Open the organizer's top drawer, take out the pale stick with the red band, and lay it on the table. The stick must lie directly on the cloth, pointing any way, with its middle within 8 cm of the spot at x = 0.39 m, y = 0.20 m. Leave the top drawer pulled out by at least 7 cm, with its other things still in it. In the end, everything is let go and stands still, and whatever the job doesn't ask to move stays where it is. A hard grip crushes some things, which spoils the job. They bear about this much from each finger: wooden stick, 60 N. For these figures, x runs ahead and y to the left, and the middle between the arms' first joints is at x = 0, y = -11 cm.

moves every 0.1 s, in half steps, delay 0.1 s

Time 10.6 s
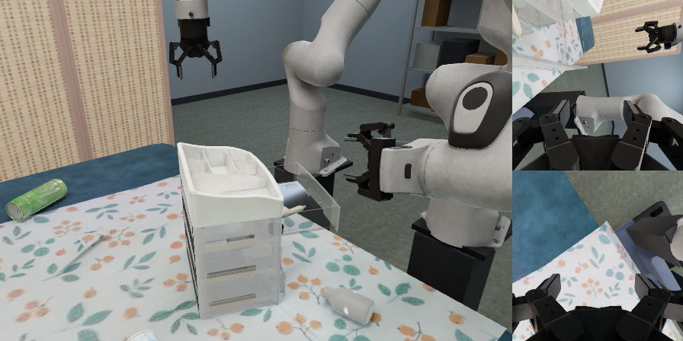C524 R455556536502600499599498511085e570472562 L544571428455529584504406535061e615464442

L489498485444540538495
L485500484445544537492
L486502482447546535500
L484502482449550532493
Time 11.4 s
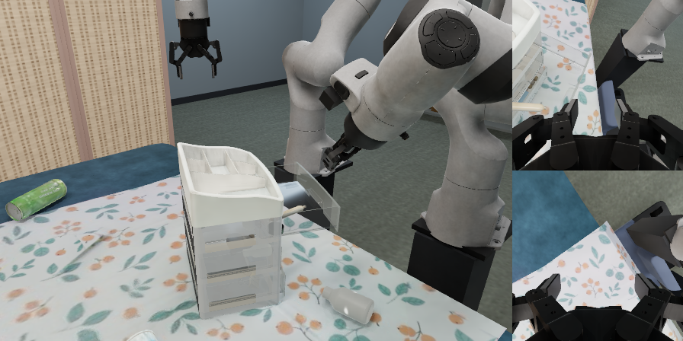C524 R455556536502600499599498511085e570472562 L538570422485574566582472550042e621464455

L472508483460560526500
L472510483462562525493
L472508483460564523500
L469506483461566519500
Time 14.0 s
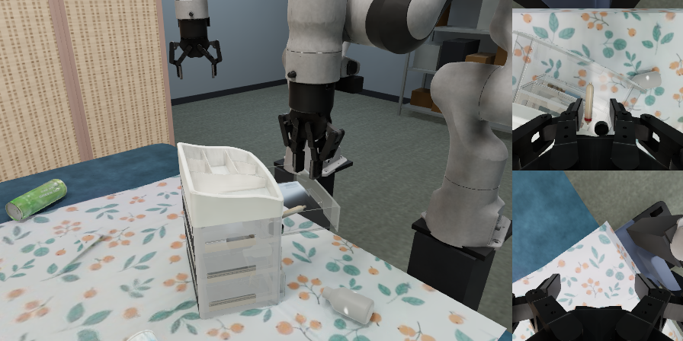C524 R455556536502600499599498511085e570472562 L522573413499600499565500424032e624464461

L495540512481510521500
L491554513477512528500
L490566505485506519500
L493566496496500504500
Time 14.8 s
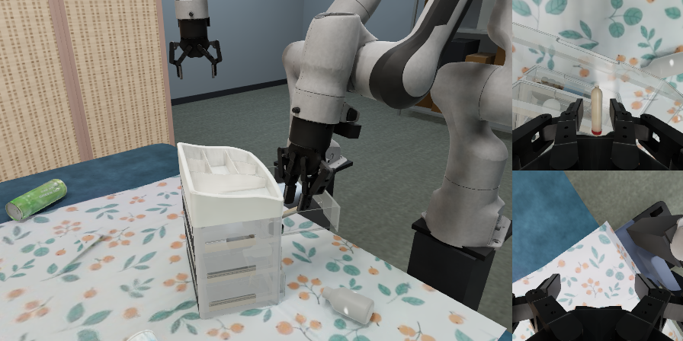C524 R455556536502600499599498511085e570472562 L518591414484598488560500420032e617464458

L499512499
L499504499
L500498500499500501468
L503498500500500500468
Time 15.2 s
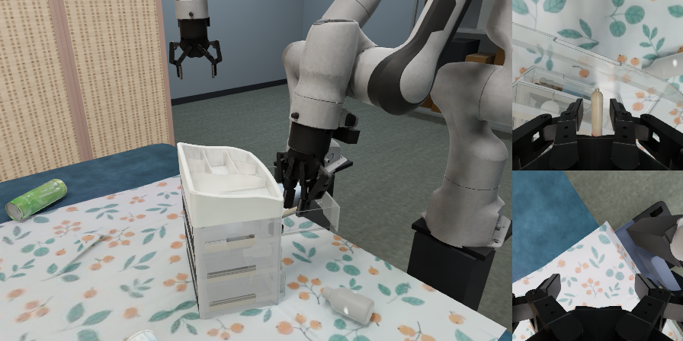C524 R455556536502600499599498511085e570472562 L518593414483598488560501420030e615464456

L503500500499500499472
L501500501499500499480
L501500501500500500487
L501500501500500500487
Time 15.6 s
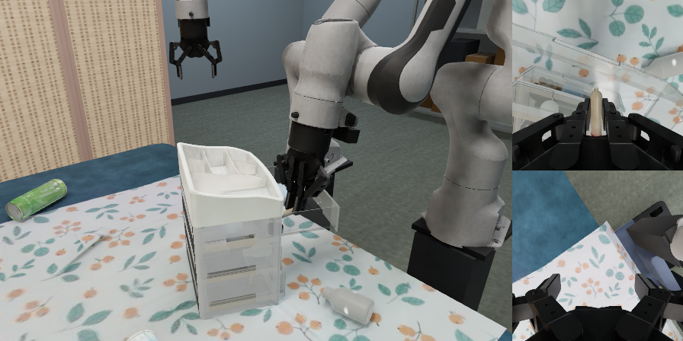C524 R455556536502600499599498511085e570472562 L518592414483598487560500420014e615464456

L503500500500500500487
hold
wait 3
L503490500
L504482501
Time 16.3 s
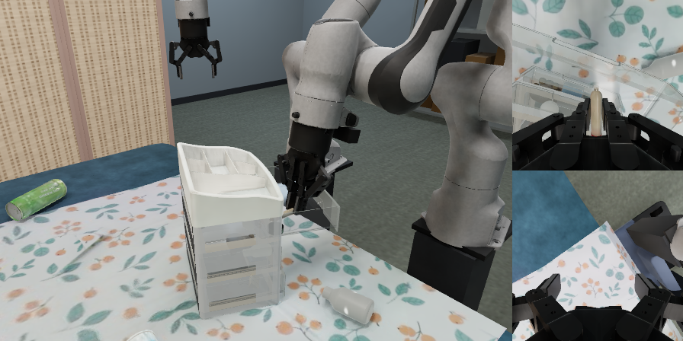C524 R455556536502600499599498511085e570472562 L518592414483598488560500420014e616464457

L509458502
L512444505
L512424505
L507416504
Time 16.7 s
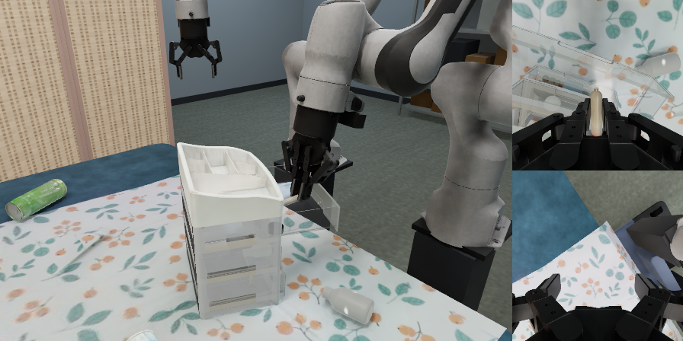C524 R455556536502600499599498511085e570472562 L521583415483598487560500420014e624465462

L503416503
L503424503
L500452503
L500470503
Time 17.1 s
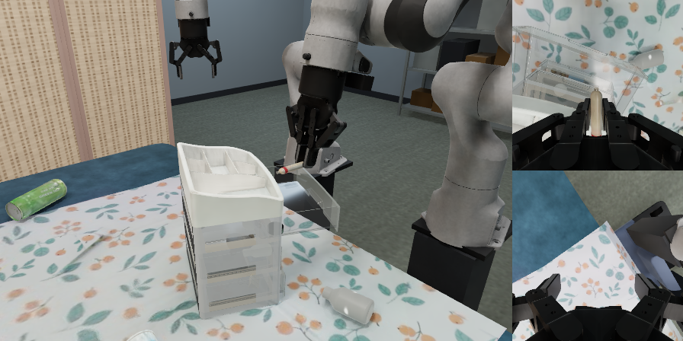C524 R455556536502600499599498511085e570472562 L522567415483598487560499420014e634467467

L499490501
L497494500
hold
hold
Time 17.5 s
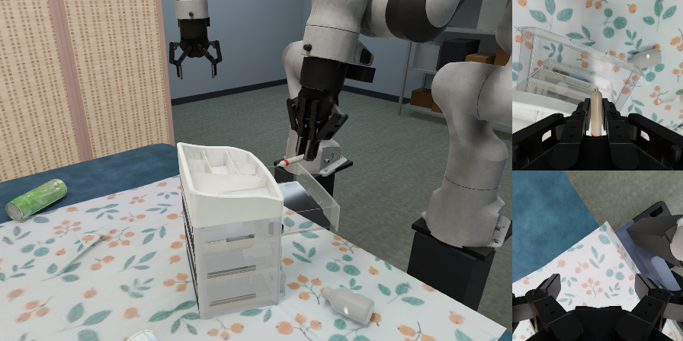C524 R455556536502600499599498511085e570472562 L522565415484598487560500420014e636467468

hold
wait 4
L508498491
L519496482
L546490458
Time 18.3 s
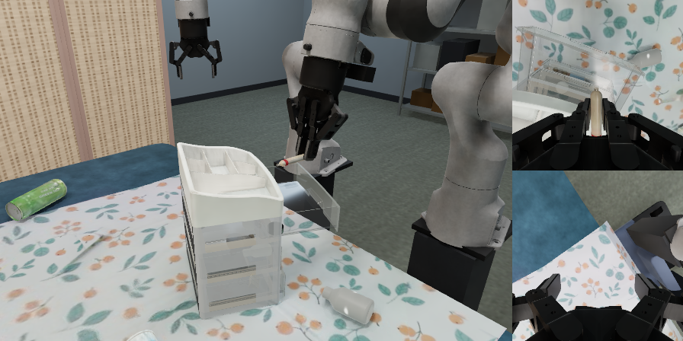C524 R455556536502600499599498511085e570472562 L522565414483598488560500420014e637467468

L565486443
L584488425
L589496419
L585528421
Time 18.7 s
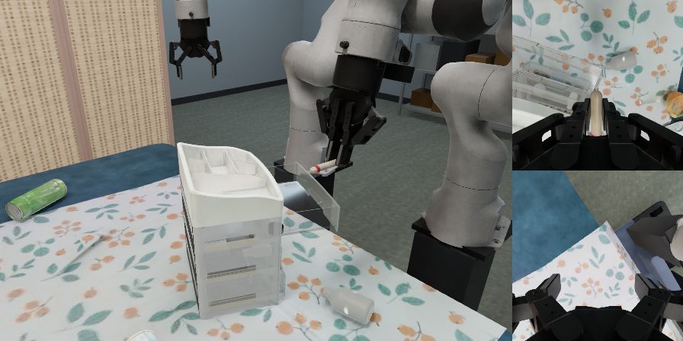C524 R455556536502600499599498511085e570472562 L539563399483598488560500420014e643469471

L578554428
L559586443
L548600449
L540610455
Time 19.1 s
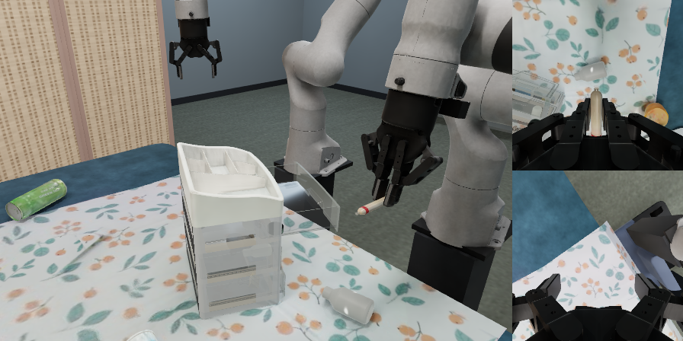C524 R455556536502600499599498511085e570472562 L552575387484598488560501420014e641469468

L540608455
L542606457
L540606458
L533602463
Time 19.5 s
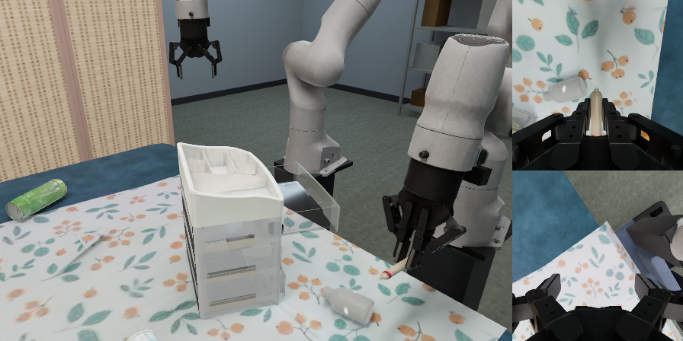C524 R455556536502600499599498511085e570472562 L561599378484598488560500420014e628464453

L527596467
L512566484500500497490
L508542491498500496490e452512457
L505526491499502501490
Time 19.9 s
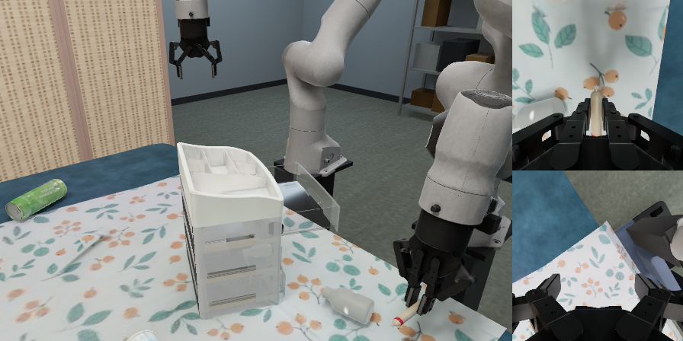C524 R455556536502600499599498511085e570472562 L567616373487598488561498420014e613465436

L497512494500502508490
L500542494500500508490e518520417
L501556496500502508490e502528402
L500572500e485536392
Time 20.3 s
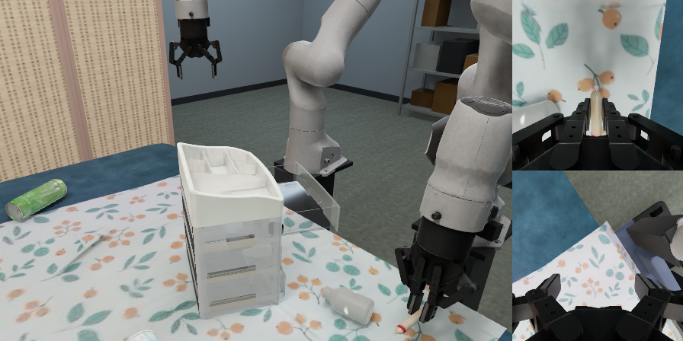C524 R455556536502600499599498511085e570472562 L566616372485598487560498420014e611466433

L504582504e473540390
L513590506e460544389
L520588507e454540402
L526582507502502491490e449536419
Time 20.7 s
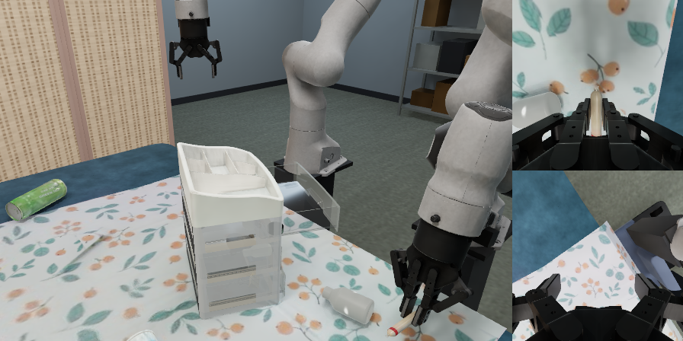C524 R455556536502600499599498511085e570472562 L563618372480597487560502420014e613468427

L530570506501500490490e451530437
L527554503501500490490e457524456
L521538500500502492490e469516472
L511520499e484510485
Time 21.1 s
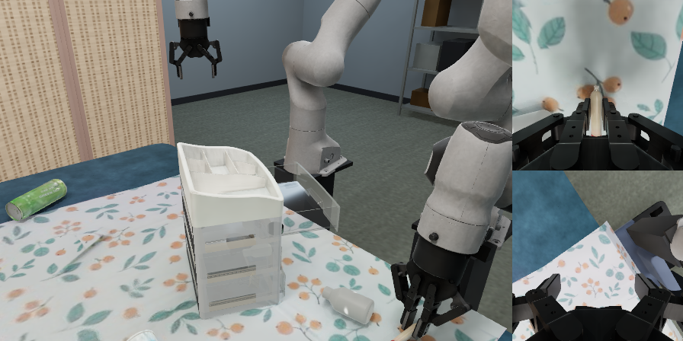C524 R455556536502600499599498511085e570472562 L566627372483598488560500420014e609471419

L501504501
hold
L502502504
L500502506
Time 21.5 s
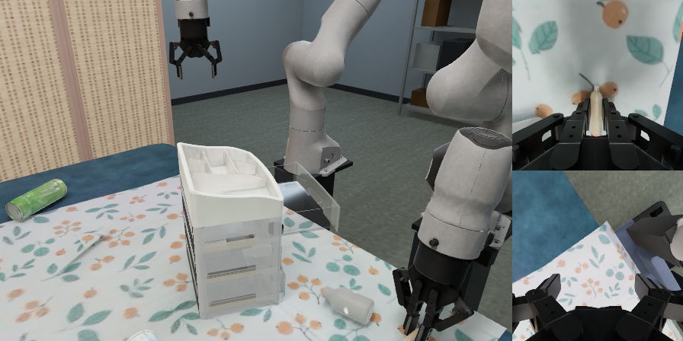C524 R455556536502600499599498511085e570472562 L567627372484598488560500420014e607472418

L500502506
hold
hold
hold
L500500500500498500516
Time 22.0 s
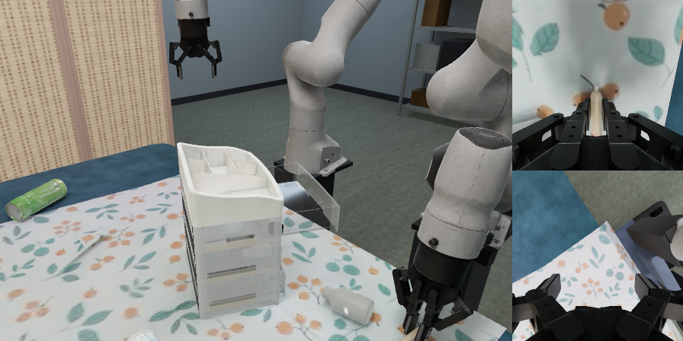C524 R455556536502600499599498511085e570472562 L567627373484598488560500420014e607472418

L500500500500498500516
L500500500500500500516
L501500499500500500508
hold
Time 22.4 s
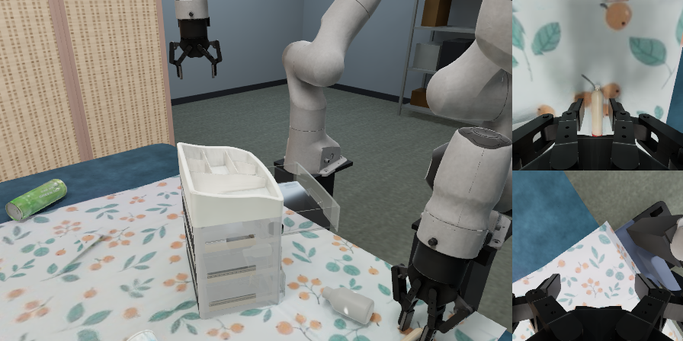C524 R455556536502600499599498511085e570472562 L566627373484598488560500420030e607472418

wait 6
L501488501
L504476504
L507442504500500500505
L504420504500500500505
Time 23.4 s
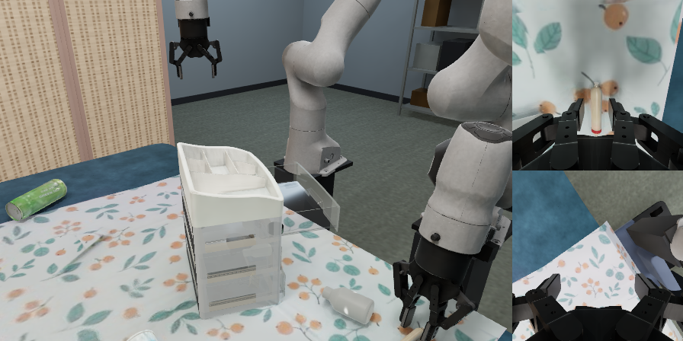C524 R455556536502600499599498511085e570472562 L567624373483598487560500420031e610470420

L500398500500500500509e639472588
L504370498500500497506e687482604
L511364491497500494506e691486608
L518352474490500493500e690490618
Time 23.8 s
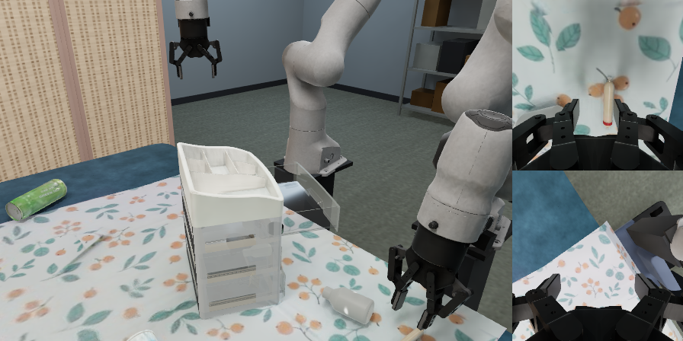C524 R455556536502600499599498511085e570472562 L564620377480598494559507420041e618468424

L529356453481498491500e662488625
L541366440474496487500e628486626
L546386440472494486500e595486618
L547408445475494486500e568490601
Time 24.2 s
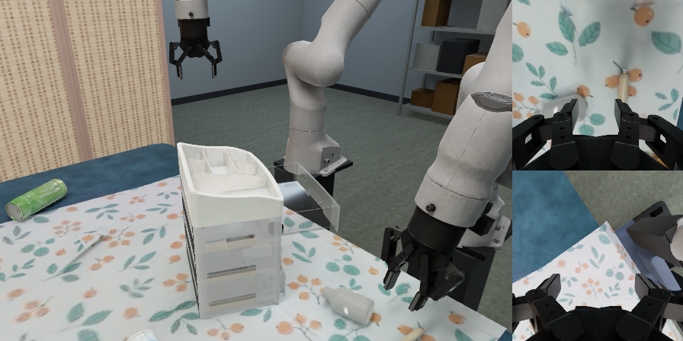C524 R455556536502600499599498511085e570472562 L561612379478597498558511419043e633468428

L542436457479494487500e544492577
L528464474487496491500e522496547
L507492498
L495506509
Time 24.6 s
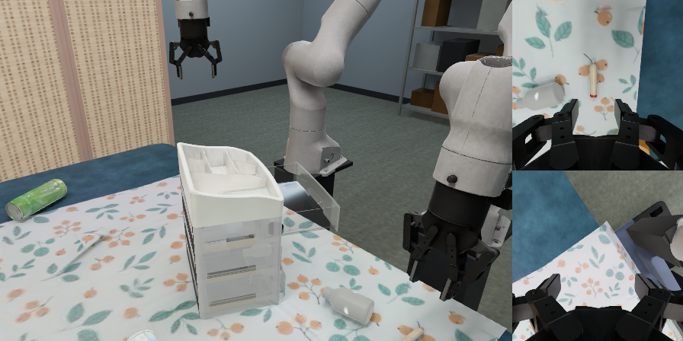C524 R455556536502600499599498511085e570472562 L567602372483598487560499420043e641467439

hold
hold
hold
hold
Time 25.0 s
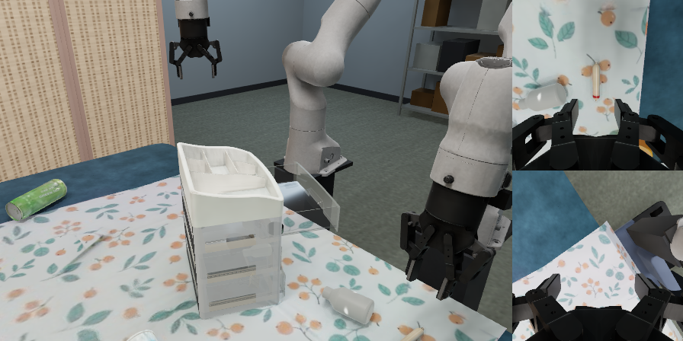C524 R455556536502600499599498511085e570472562 L567602372483598487560500420043e640467439

hold
hold
hold
hold
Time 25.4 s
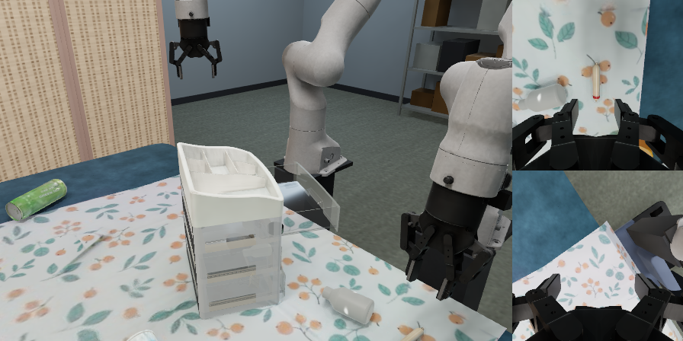C524 R455556536502600499599498511085e570472562 L567602372484598487560500420043e640467438

hold
hold
hold
hold
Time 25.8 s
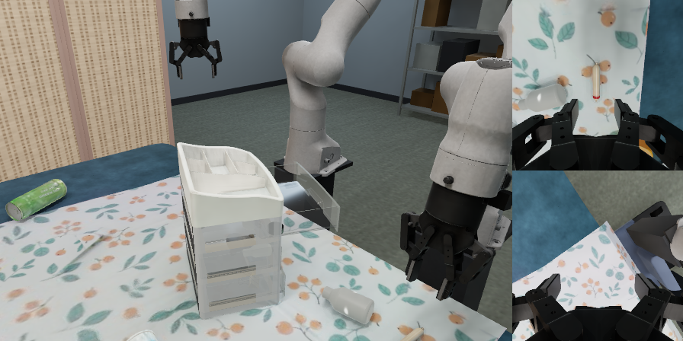C524 R455556536502600499599498511085e570472562 L567602372483598487560500420043e640467438

hold
hold
hold
hold
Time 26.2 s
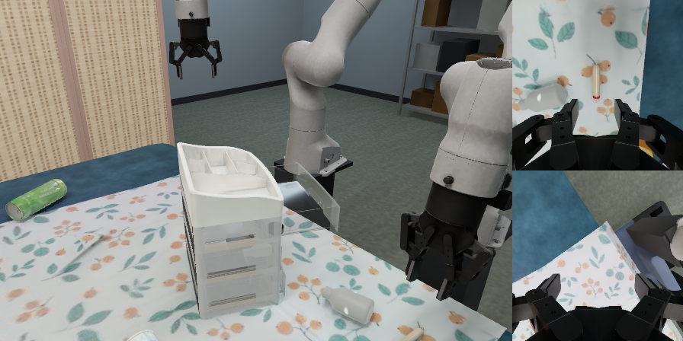C524 R455556536502600499599498511085e570472562 L567602372484598487560500420043e640467438

done
